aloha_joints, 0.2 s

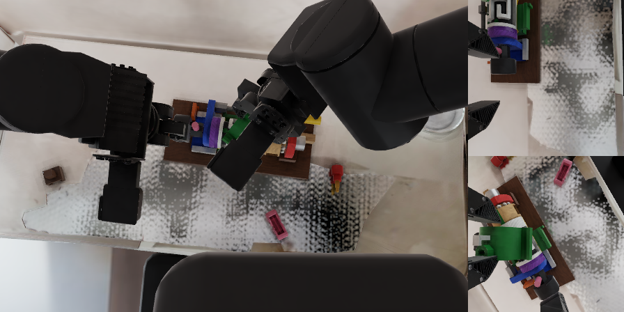R joints -119 -15 130 -124 -34 31 32, 342 23 156, 9 13 -99, 52 84 16, 44. L joints 62 128 38 -137 -30 -2 -56, 314 171 140, 18 -1 -98, 3 100 0, 58. Camera 135 36 855, 21 2 -98, 9 -100 0
[1.087, 2.233, 0.670, -2.382, -0.527, -0.039, -0.984, 0.53, -2.083, -0.269, 2.275, -2.172, -0.585, 0.536, 0.561, 0.40]

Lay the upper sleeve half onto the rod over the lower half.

[1.087, 2.233, 0.670, -2.382, -0.527, -0.039, -0.984, 0.54, -2.034, -0.285, 2.241, -2.151, -0.526, 0.541, 0.604, 0.00]
